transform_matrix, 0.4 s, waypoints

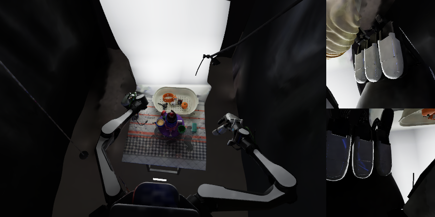R 412 -321 126, 24 76 -61, -85 47 25, 69, tips 33 120 73, 36 25 80, 22 74 7, 37 72 -7, 50 71 -23. L 601 186 34, 42 -40 -81, 32 91 -27, 45, tips 23 -106 80, 23 -34 82, 19 -76 9, 34 -74 0, 49 -77 -18. Camera -94 -8 1162, 52 1 -86, 4 -100 1
right matrix: -0.474 -0.848 0.238 0.412 -0.456 0.467 0.758 -0.321 -0.754 0.251 -0.607 0.126; gripper: 0.069; thumb: 0.033 0.120 0.073; index: 0.036 0.025 0.080; middle: 0.022 0.074 0.007; ring: 0.037 0.072 -0.007; little: 0.050 0.071 -0.023
left matrix: -0.847 0.323 0.423 0.601 0.148 0.906 -0.396 0.186 -0.511 -0.273 -0.815 0.034; gripper: 0.045; thumb: 0.023 -0.106 0.080; index: 0.023 -0.034 0.082; middle: 0.019 -0.076 0.009; ring: 0.034 -0.074 0.000; little: 0.049 -0.077 -0.018

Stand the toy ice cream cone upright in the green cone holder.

right matrix: -0.473 -0.848 0.239 0.412 -0.455 0.468 0.758 -0.321 -0.754 0.250 -0.607 0.127; gripper: 0.076; thumb: 0.033 0.119 0.073
left matrix: -0.848 0.330 0.415 0.601 0.152 0.901 -0.405 0.186 -0.508 -0.281 -0.814 0.048; gripper: 0.000
